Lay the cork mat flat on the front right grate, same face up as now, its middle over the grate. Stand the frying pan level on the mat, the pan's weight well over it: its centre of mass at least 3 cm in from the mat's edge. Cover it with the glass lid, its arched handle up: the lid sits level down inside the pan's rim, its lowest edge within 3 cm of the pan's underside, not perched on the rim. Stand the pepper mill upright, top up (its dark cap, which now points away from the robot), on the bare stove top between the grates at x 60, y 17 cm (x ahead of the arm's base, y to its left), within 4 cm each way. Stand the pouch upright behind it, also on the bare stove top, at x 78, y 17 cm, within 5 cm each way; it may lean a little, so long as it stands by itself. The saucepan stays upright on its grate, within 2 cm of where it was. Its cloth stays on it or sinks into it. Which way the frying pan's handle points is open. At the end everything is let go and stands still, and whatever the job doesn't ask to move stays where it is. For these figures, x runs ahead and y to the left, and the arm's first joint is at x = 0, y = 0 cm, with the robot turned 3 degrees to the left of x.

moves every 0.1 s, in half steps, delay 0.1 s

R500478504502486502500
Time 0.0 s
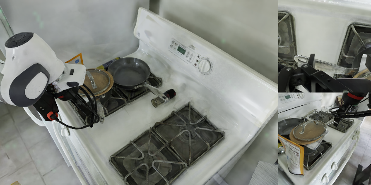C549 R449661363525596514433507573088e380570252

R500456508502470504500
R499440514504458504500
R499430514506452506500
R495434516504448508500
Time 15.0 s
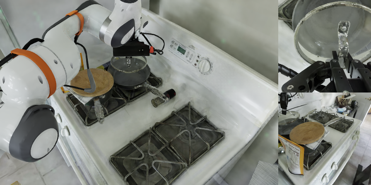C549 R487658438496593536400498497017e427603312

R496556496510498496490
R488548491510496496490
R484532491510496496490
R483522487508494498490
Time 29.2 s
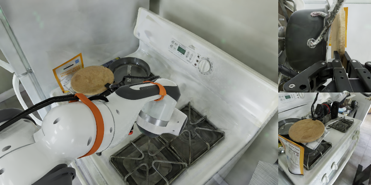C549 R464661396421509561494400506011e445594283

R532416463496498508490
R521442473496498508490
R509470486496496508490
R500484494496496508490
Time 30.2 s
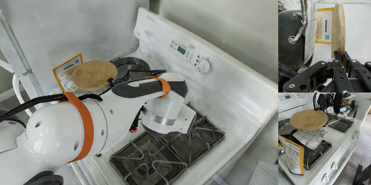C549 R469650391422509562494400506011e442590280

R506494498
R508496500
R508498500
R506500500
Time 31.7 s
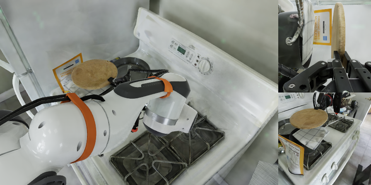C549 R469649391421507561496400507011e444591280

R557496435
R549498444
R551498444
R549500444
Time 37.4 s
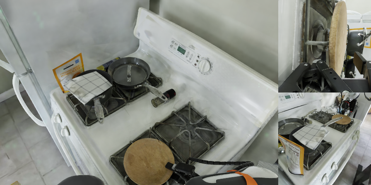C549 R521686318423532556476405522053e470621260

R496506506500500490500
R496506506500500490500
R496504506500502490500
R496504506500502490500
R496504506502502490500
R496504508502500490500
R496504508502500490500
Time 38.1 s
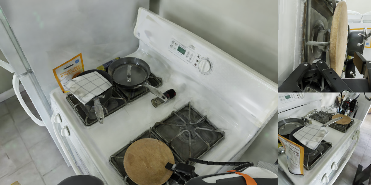C549 R521686318423532556476405522053e470621260

R498504508502500490500
R510504498502500490500
R523504489502500490500
R533500479501500488500
R541496474501500488500
R535456480495498482500
R529416489487498473500
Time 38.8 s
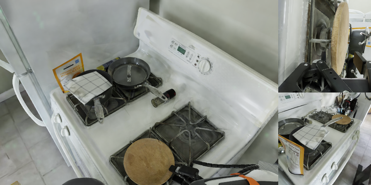C549 R525685315425535556473406523053e470621259

R513404521492492466500
R498400548498484460500
R485424575506478458500
R478454593514474457500
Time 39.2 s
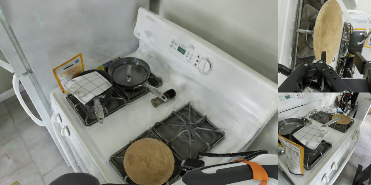C549 R528672316429546552460411524053e467615260

R480484579514480465500
R478496577518478467500
R481494575520478465500
R483494561517480469500
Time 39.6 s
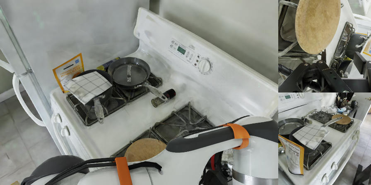C549 R526667329431554547445418514053e464610266

R481486567518480465500
R478482577520476463500
R481484565518480467500
R479484571518478465500
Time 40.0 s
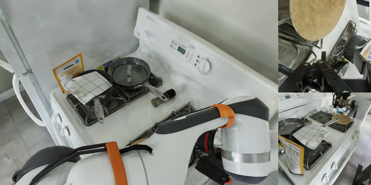C549 R524665339433559545434425502053e461607270

R478484577520476461500
R481488563518480467500
R479486569518478465500
R479484575520476463500
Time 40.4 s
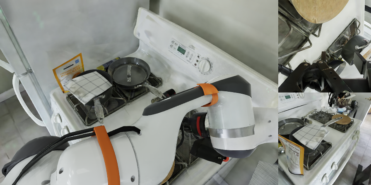C549 R522662350437564544425434489053e458604274

R483486563518478467500
R481484569518476465500
R481484575520474461500
R483486565518478467500
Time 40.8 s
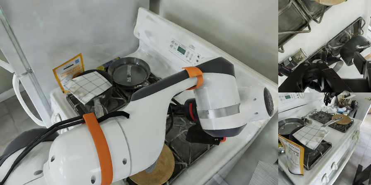C549 R520659360442569543419446476053e455602277

R481484571518478465500
R480482577520476463500
R483486565518478465500
R481492571518476465500
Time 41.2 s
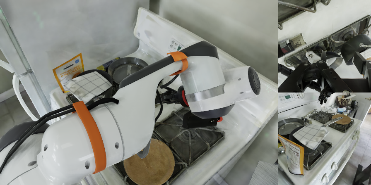C549 R518656371447573543416460465053e453600280

R482498579520474463500
R485502569518478467500
R487518573518478467508
R489532576516478467508
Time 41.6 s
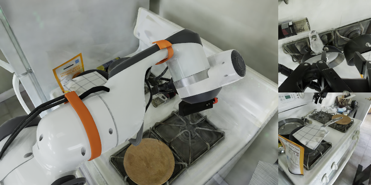C549 R516655382452576544415474454054e451600284

R491536570515480469506
R493540566513482473508
R495540556513484477508
R500536548511486480506
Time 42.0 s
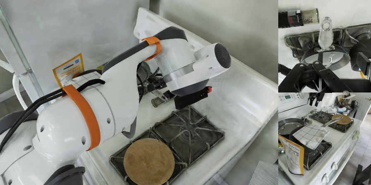C549 R514660392458579544417486446066e449600287

R500532540511488482500
R502526536509490484500
R502520534509490484500
R501516532509490484500
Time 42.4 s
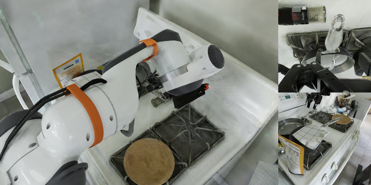C549 R514664396459579545418490443068e449602289

R501514532509492484500
R501514530509492486500
R501516530507492486500
R501514524507492486500
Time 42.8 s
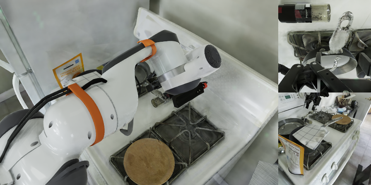C549 R514666399460580546419493441068e450602290

R501510522507492488500
R501506518507494488500
R503504516506494490500
R503502516504494490500
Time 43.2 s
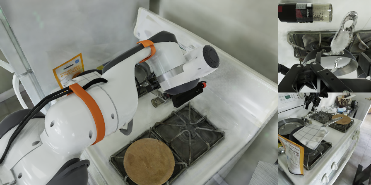C549 R514667400461580545420494441068e450603290

R501502514504494490500
R501502514504494490500
R501502516506494490500
R501502516506494490500
R501502516506496490500
R501502516506496490500
R501502516504496490500
R499502516504494492500
R499502516504494492500
R487524525504498492500
R476542535504502490500
R472546537504504490500
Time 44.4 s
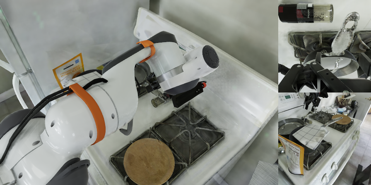C549 R514668401461580546420495441068e450603291

R468548537504504492500
R469540529504504492500
R473530525504504494500
R475522521504504494500
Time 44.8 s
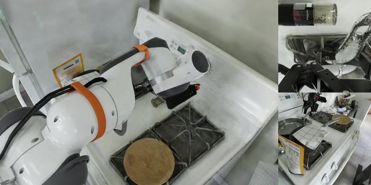C549 R511676405463581547418496442068e449603292

R477512517504504494500
R481508515504504494500
R481506515504504496500
R481506515504502496500
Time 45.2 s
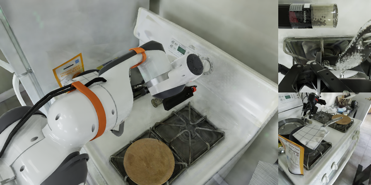C549 R509680407464581547418497443068e448603292

R481506517504502496500
R483506517504502496500
R485506517506502496500
R487502515506502496460
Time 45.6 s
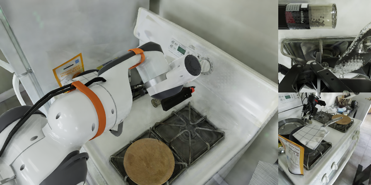C549 R508681407464581546418496443068e448603293

R489500516506502496460
R489498514506502496460
R491496514506502496460
R491496514506502496460
